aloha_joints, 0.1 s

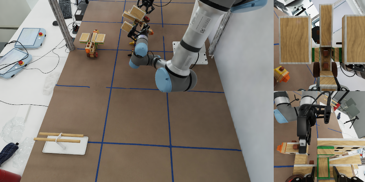R joints 23 -66 122 -65 82 -18, 410 -51 302, 50 50 -71, 84 -10 53, 45. L joints -31 -126 -70 -207 -114 -77, 383 16 241, -4 -99 -13, -53 -9 84, 32. Camera 385 1124 1007, 2 -57 -82, -100 -4 0
[-0.543, -2.196, -1.223, -3.612, -1.991, -1.353, 0.36, 0.400, -1.154, 2.137, -1.142, 1.424, -0.308, 0.51]

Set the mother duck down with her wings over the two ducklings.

[-0.558, -2.135, -1.405, -3.305, -2.042, -1.357, 0.00, 0.417, -1.255, 2.220, -1.111, 1.479, -0.271, 0.52]
